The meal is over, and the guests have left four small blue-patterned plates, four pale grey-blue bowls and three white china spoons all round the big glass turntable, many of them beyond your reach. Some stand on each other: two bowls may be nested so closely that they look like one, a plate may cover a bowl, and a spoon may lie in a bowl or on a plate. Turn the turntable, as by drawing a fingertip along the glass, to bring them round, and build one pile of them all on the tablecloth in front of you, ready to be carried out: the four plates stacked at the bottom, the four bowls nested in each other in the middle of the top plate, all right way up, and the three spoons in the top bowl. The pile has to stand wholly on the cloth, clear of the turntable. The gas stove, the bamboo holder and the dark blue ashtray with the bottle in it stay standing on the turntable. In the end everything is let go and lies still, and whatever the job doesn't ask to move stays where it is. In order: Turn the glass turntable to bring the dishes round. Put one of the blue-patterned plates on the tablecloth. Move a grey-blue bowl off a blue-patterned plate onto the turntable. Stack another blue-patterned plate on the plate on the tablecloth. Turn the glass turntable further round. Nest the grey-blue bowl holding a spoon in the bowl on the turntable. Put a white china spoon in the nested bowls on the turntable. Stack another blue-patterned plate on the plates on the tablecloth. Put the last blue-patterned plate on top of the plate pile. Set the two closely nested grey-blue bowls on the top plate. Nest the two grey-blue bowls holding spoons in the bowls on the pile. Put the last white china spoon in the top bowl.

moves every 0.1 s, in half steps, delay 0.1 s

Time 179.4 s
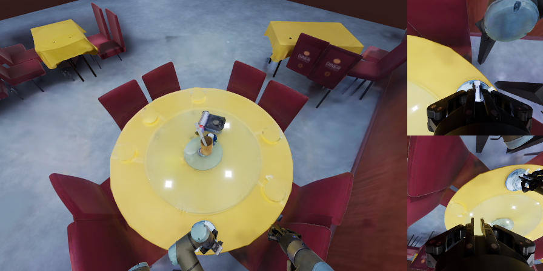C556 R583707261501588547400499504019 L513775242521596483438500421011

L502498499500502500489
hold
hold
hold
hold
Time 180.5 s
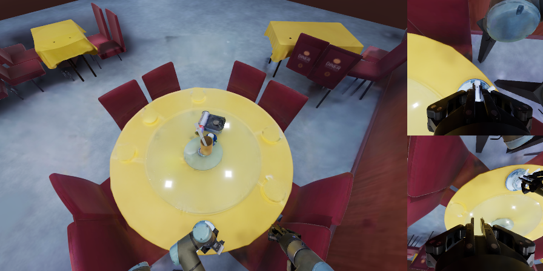C556 R583707261501588547400499504019 L513773244518597486440500420011

L504504511505496507490
L503506509504496505490
L504504511504496505490
L503506514505494507490
L503506514505494507490
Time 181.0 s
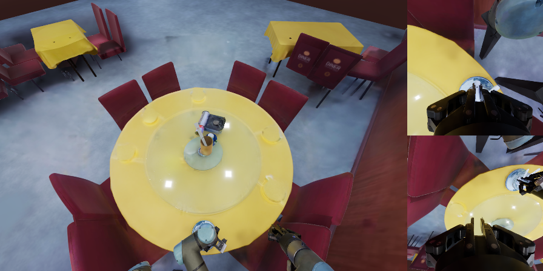C556 R583707261501588547400499504019 L514775247513599491443500418011

L502506512505496507490
L504504511505496507490
L503504509504496505490
L502502506
L501504502
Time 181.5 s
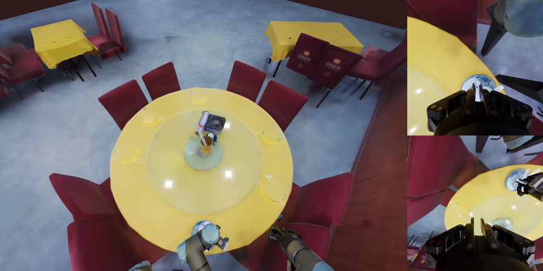C556 R583707261501588547400499504019 L515776250509599494446500416011

L500506500
L500508500
L498508501
L498506501
L498506501
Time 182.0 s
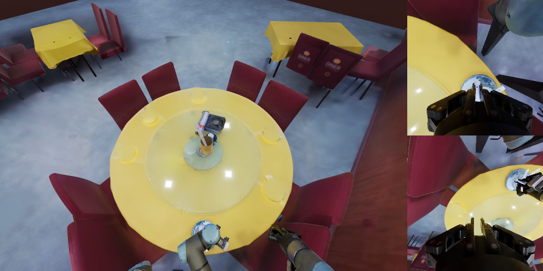C556 R583707261501588547400499504019 L515777250509599494446500416011

L498508501
L498508501
L498508501
L498506501
L498508501
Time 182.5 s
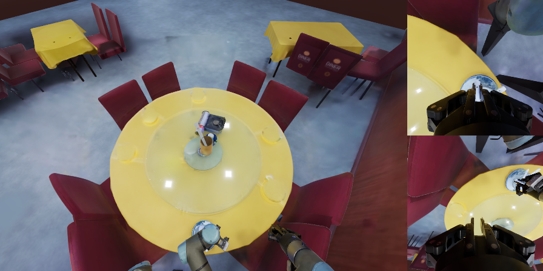C556 R583707261501588547400499504019 L515778250509599494446500416011

L498508501
L498508501
L498506501
L497504499
hold
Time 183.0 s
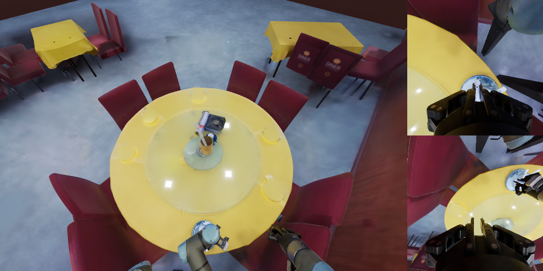C556 R583707261501588547400499504019 L515779250509599494446500416011

hold
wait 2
L498500501501500502514
L498500501501500502513
L500498500500500500512
L503496501
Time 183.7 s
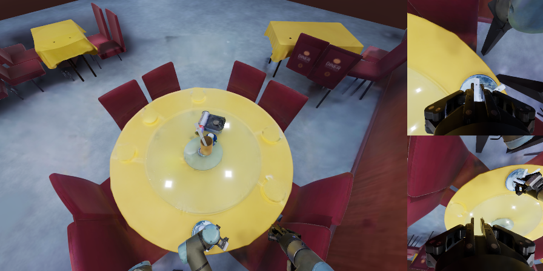C556 R583707261501588547400499504019 L515779250508600494446500416021

L503468501
L501440502
L475408503
L448400504
L427392505
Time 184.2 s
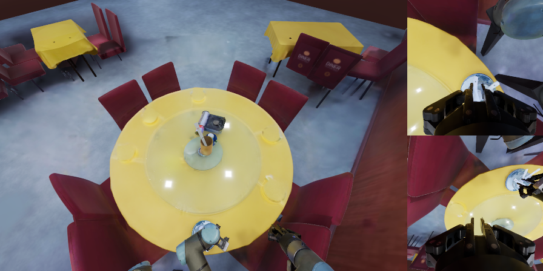C556 R583707261501588547400499504019 L513768250508599494446500416023

L427392505
L427390505
L427392505
L427390505
L427392503
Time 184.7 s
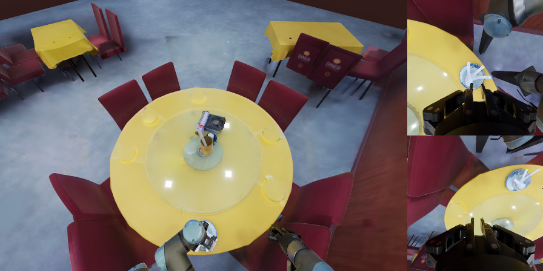C556 R583707261501588547400499504019 L496744251509599494446500416023

L452430503
L479470501
hold
hold
hold
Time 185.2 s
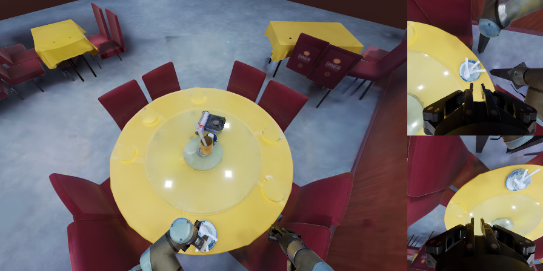C556 R583707261501588547400499504019 L488733251509599494446500416023

hold
hold
hold
hold
hold
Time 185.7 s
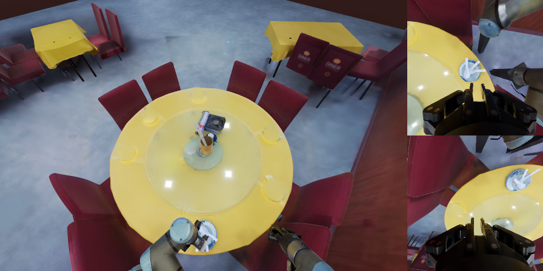C556 R583707261501588547400499504019 L488733251509599494446500416023

hold
hold
hold
hold
hold
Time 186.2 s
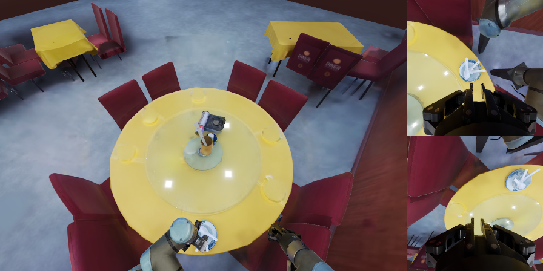C556 R583707261501588547400499504019 L488733251509599494446500416023

done
